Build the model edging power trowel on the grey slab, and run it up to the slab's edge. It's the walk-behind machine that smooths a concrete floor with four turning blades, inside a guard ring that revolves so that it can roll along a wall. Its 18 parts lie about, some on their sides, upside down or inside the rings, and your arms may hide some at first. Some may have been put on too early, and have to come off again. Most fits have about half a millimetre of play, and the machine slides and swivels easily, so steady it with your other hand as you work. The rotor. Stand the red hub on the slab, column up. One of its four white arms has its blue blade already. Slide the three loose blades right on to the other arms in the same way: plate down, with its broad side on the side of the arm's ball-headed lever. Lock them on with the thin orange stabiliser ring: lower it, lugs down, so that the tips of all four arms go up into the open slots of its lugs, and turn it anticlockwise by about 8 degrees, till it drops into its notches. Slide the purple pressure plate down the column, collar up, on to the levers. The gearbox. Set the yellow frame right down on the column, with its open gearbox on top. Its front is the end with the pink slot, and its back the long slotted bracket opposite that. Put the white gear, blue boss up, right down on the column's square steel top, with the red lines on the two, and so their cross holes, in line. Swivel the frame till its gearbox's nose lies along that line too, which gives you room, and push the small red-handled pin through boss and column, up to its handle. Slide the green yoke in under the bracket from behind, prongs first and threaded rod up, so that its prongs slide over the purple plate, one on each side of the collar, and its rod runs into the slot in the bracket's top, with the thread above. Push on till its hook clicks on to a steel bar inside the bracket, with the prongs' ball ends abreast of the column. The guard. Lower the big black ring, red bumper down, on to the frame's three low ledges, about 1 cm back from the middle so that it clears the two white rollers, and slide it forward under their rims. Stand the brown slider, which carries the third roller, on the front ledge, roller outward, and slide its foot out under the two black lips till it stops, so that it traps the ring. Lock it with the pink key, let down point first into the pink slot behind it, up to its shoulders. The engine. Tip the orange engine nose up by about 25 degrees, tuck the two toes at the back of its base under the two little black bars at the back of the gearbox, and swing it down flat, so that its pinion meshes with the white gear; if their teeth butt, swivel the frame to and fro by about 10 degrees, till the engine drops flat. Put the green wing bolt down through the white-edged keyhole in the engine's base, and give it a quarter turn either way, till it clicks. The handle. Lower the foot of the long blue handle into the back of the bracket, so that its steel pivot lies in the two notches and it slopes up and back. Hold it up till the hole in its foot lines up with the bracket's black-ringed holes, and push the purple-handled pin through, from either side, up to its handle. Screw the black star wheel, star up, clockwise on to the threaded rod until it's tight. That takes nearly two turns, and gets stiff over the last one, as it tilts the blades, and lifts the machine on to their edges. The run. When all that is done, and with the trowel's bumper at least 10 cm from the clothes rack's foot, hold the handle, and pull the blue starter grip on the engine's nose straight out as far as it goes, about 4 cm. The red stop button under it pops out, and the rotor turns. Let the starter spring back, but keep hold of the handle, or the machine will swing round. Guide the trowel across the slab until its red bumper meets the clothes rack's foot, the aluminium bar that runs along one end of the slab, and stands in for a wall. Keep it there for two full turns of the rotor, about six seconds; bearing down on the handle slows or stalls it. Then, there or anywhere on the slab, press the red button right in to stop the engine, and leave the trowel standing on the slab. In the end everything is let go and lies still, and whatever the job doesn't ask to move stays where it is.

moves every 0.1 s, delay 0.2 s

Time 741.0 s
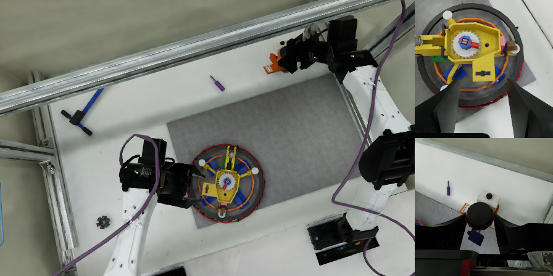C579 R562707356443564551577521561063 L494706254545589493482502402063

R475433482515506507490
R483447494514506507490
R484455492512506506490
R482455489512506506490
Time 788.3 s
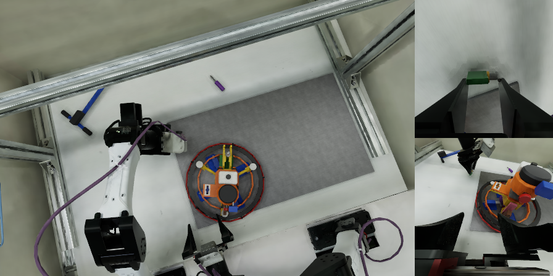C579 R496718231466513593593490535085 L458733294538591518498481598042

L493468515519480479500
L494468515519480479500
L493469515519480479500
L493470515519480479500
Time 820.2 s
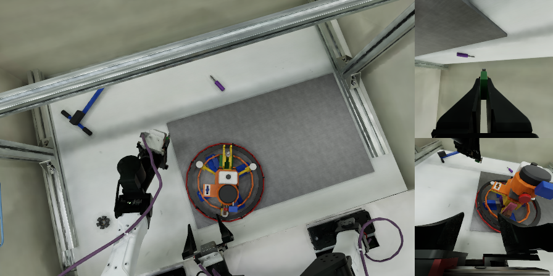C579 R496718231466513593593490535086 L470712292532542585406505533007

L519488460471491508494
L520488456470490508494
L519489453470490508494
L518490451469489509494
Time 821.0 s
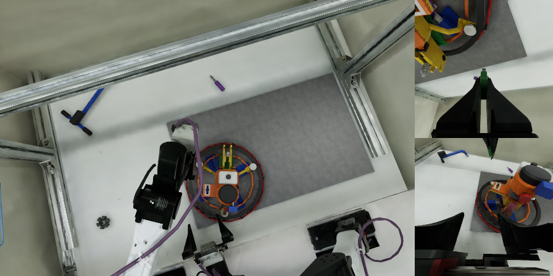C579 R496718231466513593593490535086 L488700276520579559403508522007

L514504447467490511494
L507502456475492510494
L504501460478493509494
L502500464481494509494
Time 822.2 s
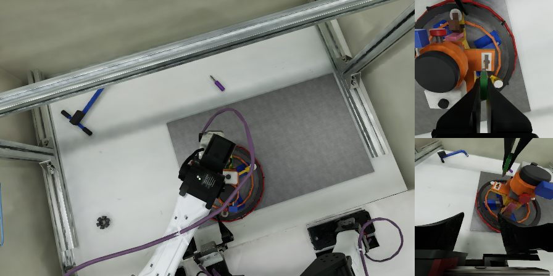C579 R496718231466513593593490535086 L501701257504599514400503505008

L497510491497501504493
L497508491498501504494
L497506492498501504494
L497504491498501504494
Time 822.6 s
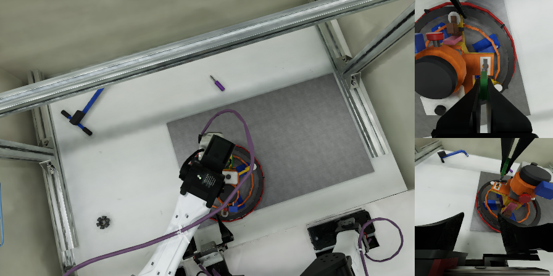C579 R496718231466513593593490535086 L500703256503599513400503504008

L497503491498501504493
L497503491498501504494
L497503491498501504494
L496502492498501503494
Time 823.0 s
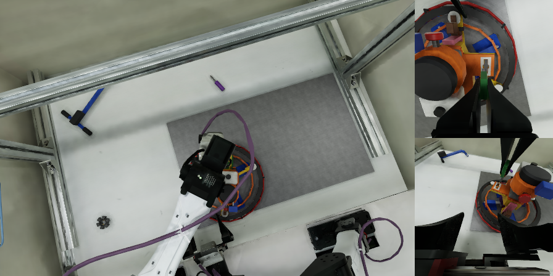C579 R496718231466513593593490535086 L501704256503599513400503504008

L495500494498500503493
L495499496
L496498497
L498498498
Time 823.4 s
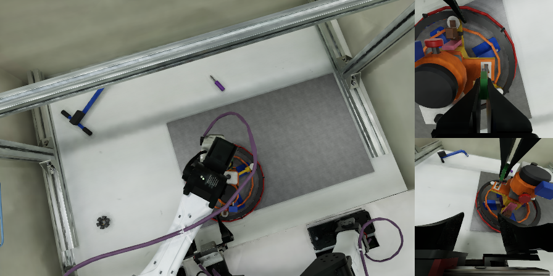C579 R496718231466513593593490535086 L501705255502599511400501505008

L499498499
hold
L501498501
L501498501
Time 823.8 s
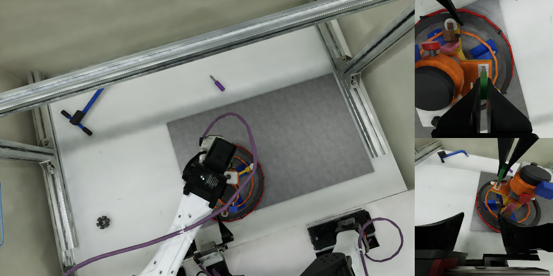C579 R496718231466513593593490535086 L500705254500599510400499505008

L501498502
L501498502
L501498502
L501498502
L501498501
L501498501
L501499501
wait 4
L500501500501500499493
hold
L500503500503501499493
L500505500504501498493
L500506500504502498494
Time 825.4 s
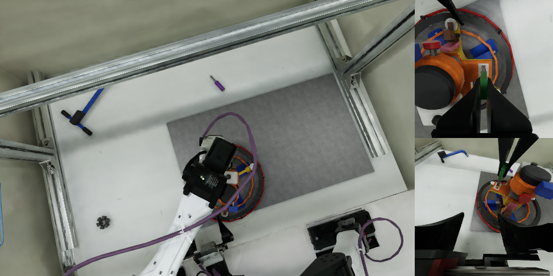C579 R496718231466513593593490535086 L500704254500599511400500505008

L501504501504502498493
L502502503504501498494
L501502502503501499494
L501502501
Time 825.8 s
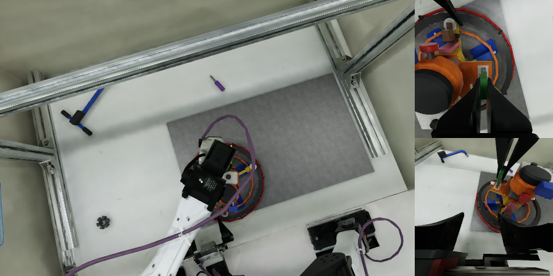C579 R496718231466513593593490535086 L500706254501599513400501505008

hold
hold
hold
hold
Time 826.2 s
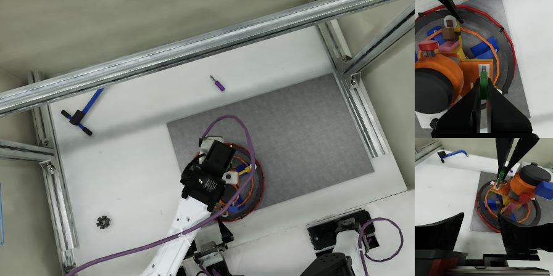C579 R496718231466513593593490535086 L500706255502599514400501505008

hold
hold
hold
hold
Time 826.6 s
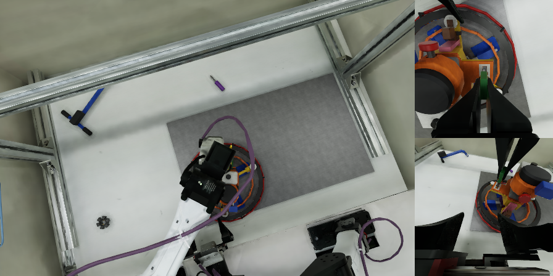C579 R496718231466513593593490535086 L500706255502599515400502505008

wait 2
L499501499
L499501499499501501493
L499502499
L499501499498501501493
L498502499
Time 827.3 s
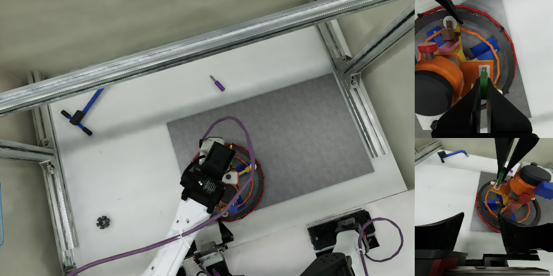C579 R496718231466513593593490535086 L500706254502599515400501506008

L498502499
L497502500
L497503500
L497503500
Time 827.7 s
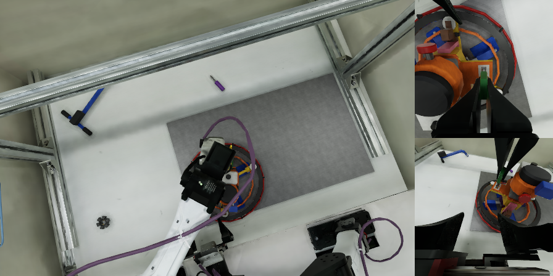C579 R496718231466513593593490535086 L500706254502599515400501507008

L498503499
L499503499
L499504499
L500504499
L499504499
L499504499
L499505499
L498505500
L498505500
L498505500498498501494
L499505500
L499505499
L499505500
L498505500
L499504500
L499504499
L499503499
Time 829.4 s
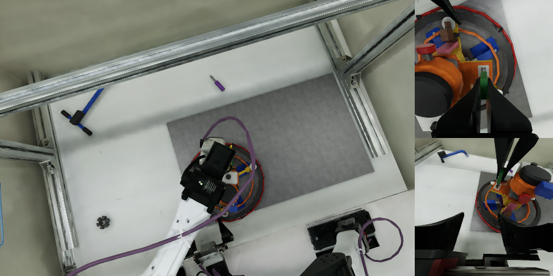C579 R496718231466513593593490535086 L500707254502599515400501508008

hold
hold
hold
L499500498
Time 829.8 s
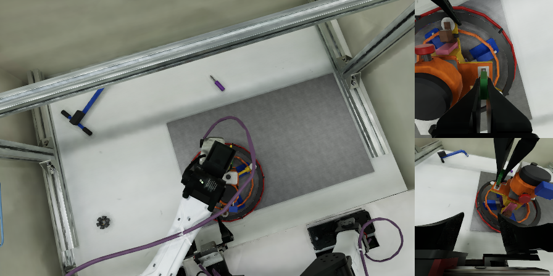C579 R496718231466513593593490535086 L500708254501599514400500507008

L500500498
L500500497499500499494
L500500496498500499494
L500501497497500499494
L500501497496500499493
L500501498494500499494
L500500498493500499494
L500500498492500499494
L500498498493500499494
L500497497493500499494
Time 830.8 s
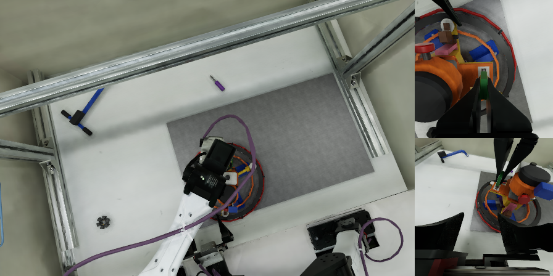C579 R496718231466513593593490535086 L500709254501599510400500506008

L499496498493500499494
L499496498492500499494
L499496498492501498494
L499496497492501498494
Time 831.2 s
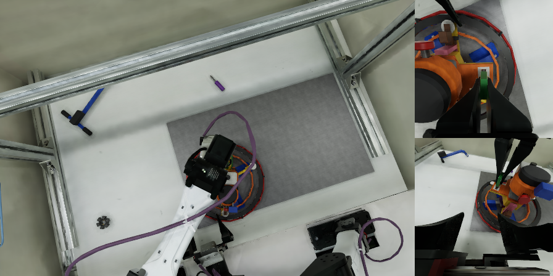C579 R496718231466513593593490535086 L500710255500600505400500505008

L499496497493501498493
L499496497493502499494
L499497497494502499494
L499499497494502499494
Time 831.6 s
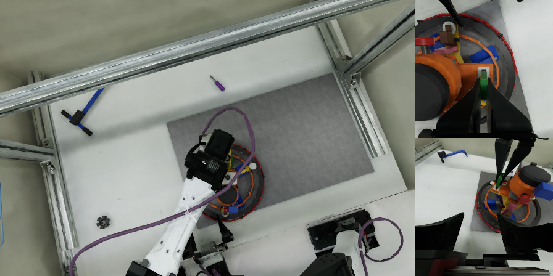C579 R496718231466513593593490535086 L500710255500600499400500504008

L499501497495502498494
L499501498496502498494
L499500498497502498494
L499500498497502499493
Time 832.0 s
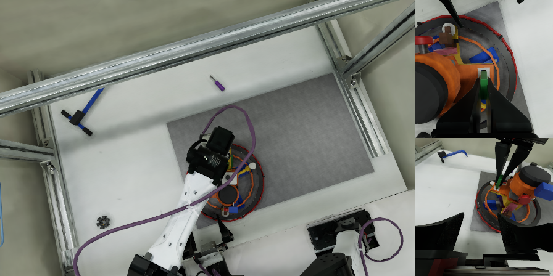C579 R496718231466513593593490535086 L500711255500600495400500504008

L499500498498502499494
L499500498498502499494
L499500498498502499494
L499500498497502499494
L499500498498502499494
L499499498
L499499498
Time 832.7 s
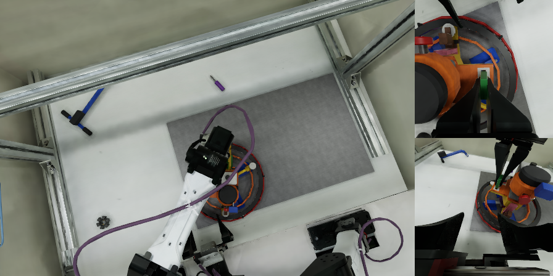C579 R496718231466513593593490535086 L500711255501600494400501505008

L499500498
L499499498
L499499498
L499500498
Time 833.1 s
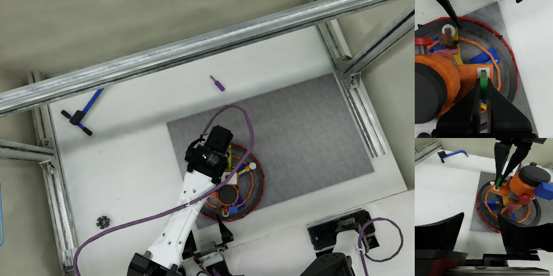C579 R496718231466513593593490535086 L500712255502600494400502506008

L499500498
L499500498
L499500498
L499500498
L499500498
L499500498
L499500498
L499500498
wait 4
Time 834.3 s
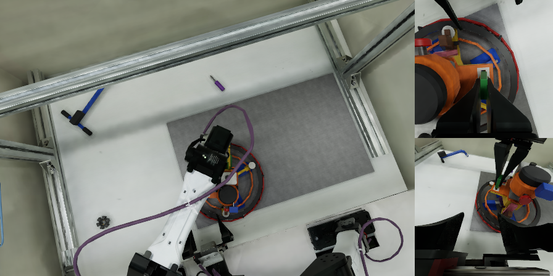C579 R496718231466513593593490535086 L500711254502600493400502506008

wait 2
L501501501
L501502501
L501503501
L501503501
L501503501
L501502502
L501503501
L501502501
L501502502
L501502502
L501502501
L501502501500497500493
L501502501500494500493
L500501501500487500494
L499501501500482500494
L499501501500477499494
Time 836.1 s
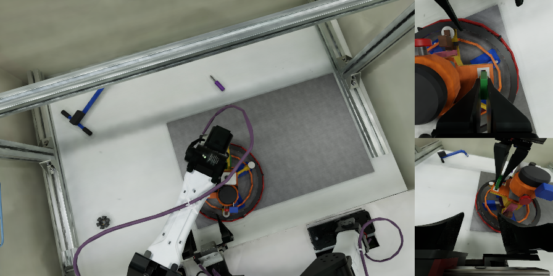C579 R496718231466513593593490535086 L500712254502600492400502504008

L499501501501474499494
L499501501501473500494
L499501501501472500494
L499501501500471500494
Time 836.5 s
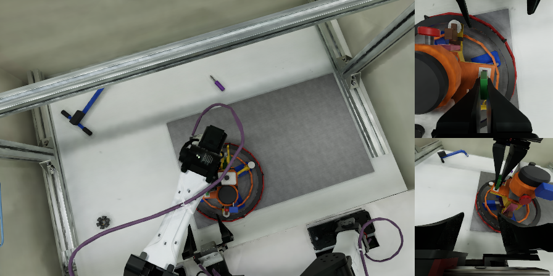C579 R496718231466513593593490535086 L499712254504600492401503484008

L499501502501470500494
L499501503501470500494
L499501504502470500494
L499501504502470500494
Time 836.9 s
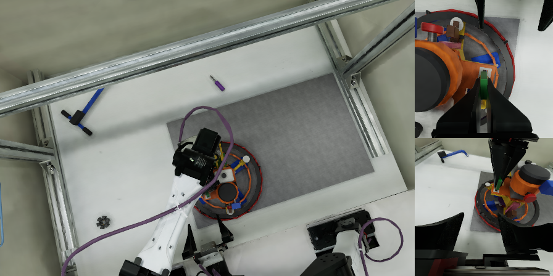C579 R496718231466513593593490535086 L499712253505600492408502461007

L499501505502469500494
L499501506502469500494
L499501506502469500494
L498501506502469500494
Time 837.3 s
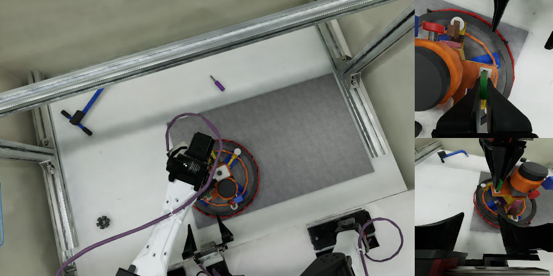C579 R496718231466513593593490535086 L499712252507600493421502439007

L498501506502469501494
L498501506502469501494
L499501506502469501494
L499501505502468501494
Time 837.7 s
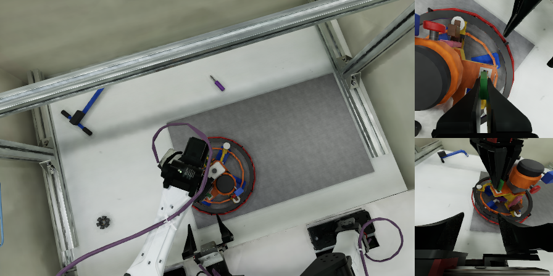C579 R496718231466513593593490535086 L498712251509599495440501420007

L499501505502468501494
L499501505502468501494
L499501504502469501494
L499501504502470501494
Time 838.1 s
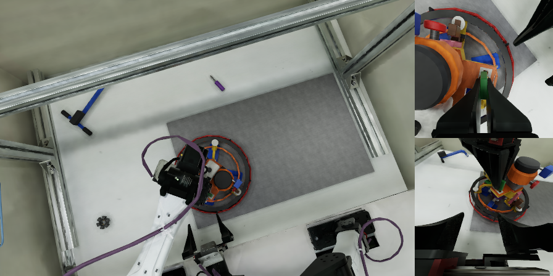C579 R496718231466513593593490535086 L499712251510599497463501407007

L499501504502471501494
L499501504502475502494
L498501505502479502494
L498501505502486502494
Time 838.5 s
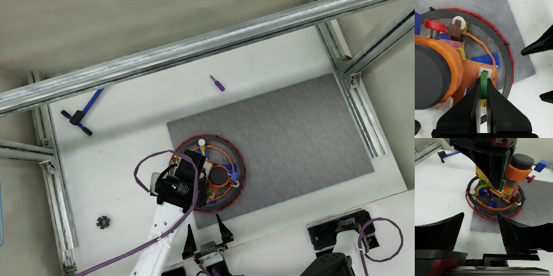C579 R496718231466513593593490535086 L498712251511599500488501401007

L498501505502491502494
L498501505502494503494
L498501504502495503494
L498500504502496503494
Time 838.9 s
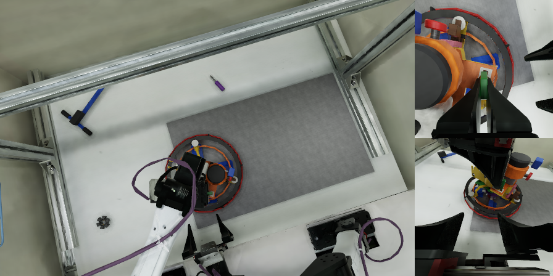C579 R496718231466513593593490535086 L499712251511599500499500400007

L498500504502497503494
L498500504502497503494
L498500504502497503494
L498501504502498502494
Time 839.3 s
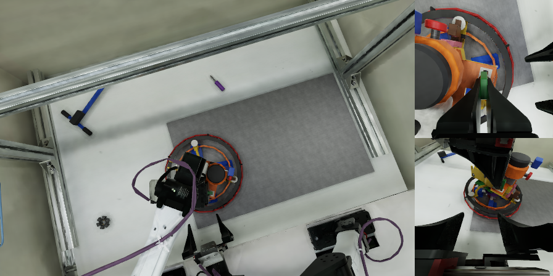C579 R496718231466513593593490535086 L499712251511599500501500400007

L497500504502498502494
L497500504502498502494
R500493501 L497500504502498502494
R501486503500498500500 L498500504502498502494
R502474506500496500500 L498501504502499502494
R503463508499494501500 L498500504502498502494
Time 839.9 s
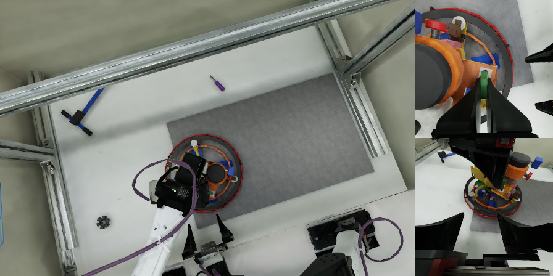C579 R496718231466513593593490535086 L499712251511599500501500400007

R499450509498491503500 L498500504502498502494
R495446510497489503500 L498500504502498502494
R494459509497490502500 L498501504502498502494
R493461508497488501500 L497500504502498502494
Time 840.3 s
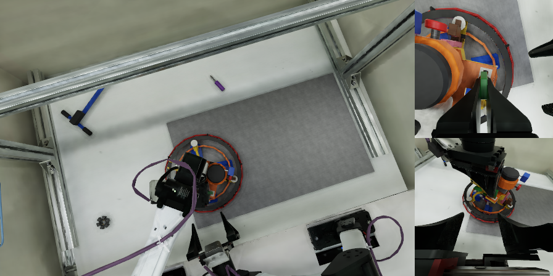C579 R499708233461513591591488540086 L499712251511599500501500400007

R495462508498486499500 L497500504502498502494
R498462510498484498500 L497500504502498502494
R499454512498482499500 L498500504502499502494
R498452512497480500500 L498501503502499502494
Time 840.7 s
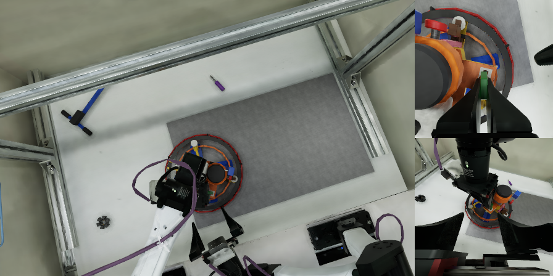C579 R500696236453515587587489548086 L499712251511599500502500400007

R498456511498479499500 L498500503502499502494
R498460511498476498500 L498500504502499502494
R499463511499474497500 L498500504502499502494
R499474508499476496500 L497500504502498502494
